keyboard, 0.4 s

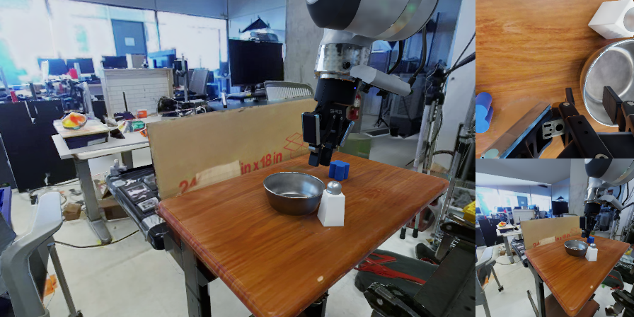R 166 180 489, -17 97 -15, -79 -22 -57, 36. Camera 263, 0 34 94, 100 1 0

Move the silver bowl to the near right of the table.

> w1
